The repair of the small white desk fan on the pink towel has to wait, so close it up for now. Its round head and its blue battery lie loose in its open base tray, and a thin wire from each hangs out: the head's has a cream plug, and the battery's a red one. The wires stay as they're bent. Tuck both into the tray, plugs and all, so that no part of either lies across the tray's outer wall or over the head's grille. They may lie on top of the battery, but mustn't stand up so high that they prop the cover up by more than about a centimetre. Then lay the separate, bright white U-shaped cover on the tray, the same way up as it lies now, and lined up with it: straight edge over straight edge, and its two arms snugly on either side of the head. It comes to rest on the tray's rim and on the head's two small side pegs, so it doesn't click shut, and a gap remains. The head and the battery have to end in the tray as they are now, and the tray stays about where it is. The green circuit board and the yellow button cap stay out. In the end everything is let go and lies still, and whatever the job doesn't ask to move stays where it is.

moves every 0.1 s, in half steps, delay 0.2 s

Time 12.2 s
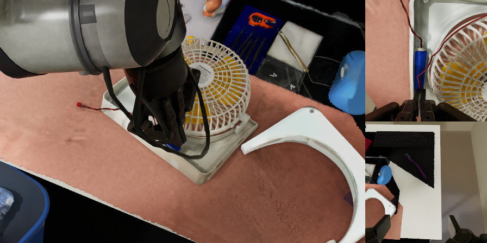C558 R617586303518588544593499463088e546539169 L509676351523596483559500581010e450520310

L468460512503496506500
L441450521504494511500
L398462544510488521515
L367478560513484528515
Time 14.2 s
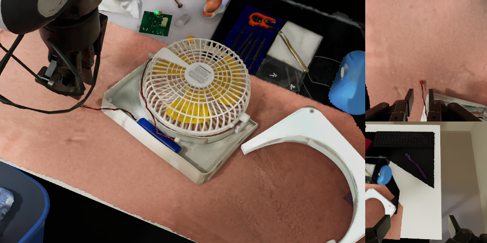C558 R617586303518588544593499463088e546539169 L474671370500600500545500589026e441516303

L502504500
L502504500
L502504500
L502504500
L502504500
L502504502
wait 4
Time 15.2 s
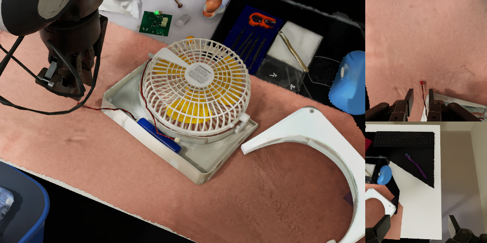C558 R617586303518588544593499463088e546539169 L474671369499600500546500589026e441516304

hold
L501512504
L501524504
L500542502
L500554502
L500554500
L500548500
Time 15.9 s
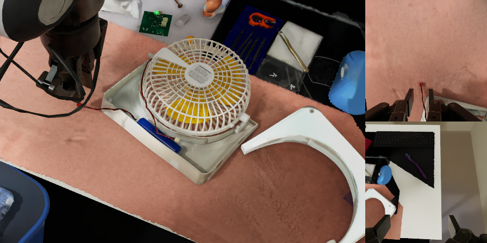C558 R617586303518588544593499463088e546539169 L473675369500600500545500589026e442517307

L500534502
L500522502
L501510504
L501504504
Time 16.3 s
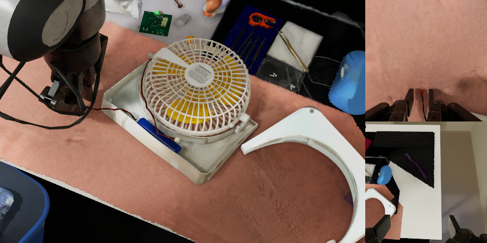C558 R617586303518588544593499463088e546539169 L473682369500600500546501589026e445520312

hold
hold
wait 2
L500498502500500500474
L500498500500500500474
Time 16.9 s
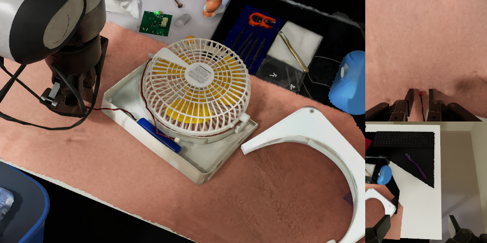C558 R617586303518588544593499463088e546539169 L473682369500600500546500589026e445521314

L500498500500500500475
L500500498500500500492
L500490500
L500482500500502500500
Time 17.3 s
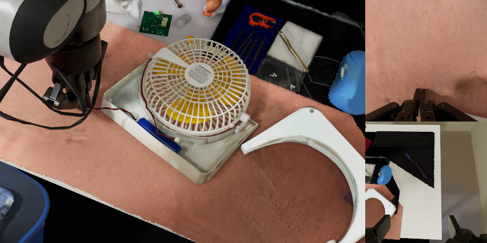C558 R617586303518588544593499463088e546539169 L473682369500600500546500589005e445521313

L505468503500510500500
L509454502500516502496
L522454506499540504496
L532458510497562507496
L541466515496578509496
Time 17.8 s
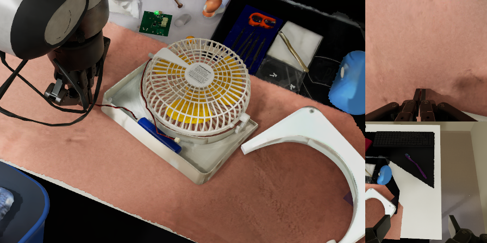C558 R617586303518588544593499463088e546539169 L474681371499600501549500587005e445521313

L546474516496586509496
L541482513496588509496
L534490510497590507496
L526496507497590507496
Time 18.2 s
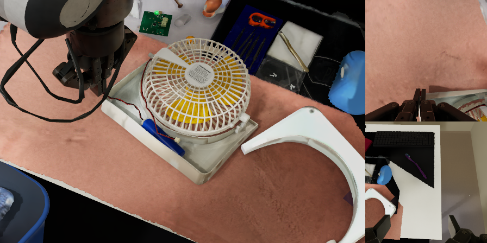C558 R617586303518588544593499463088e546539169 L481676374495600502580503560005e446520312

L520500506497590505496
L517502505499588504496
L516502507499588504496
L516502509500588502496
